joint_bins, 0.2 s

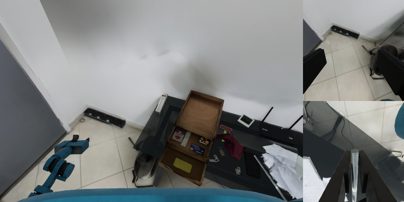R joints 88 -62 98 71 32 -67 -27, 215 -729 19, 14 2 -99, -18 98 -1, 11. L joints -80 -89 104 -101 20 44 -23, 534 433 132, 76 4 -65, 3 -100 -2, 72. Torso joints 403. Base. Camera 61 -1 935, 71 0 -70, -1 -100 0

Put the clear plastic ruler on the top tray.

128 128 128 128 128 128 128 0 128 128 128 128 128 128 128 255 128 128 128 128
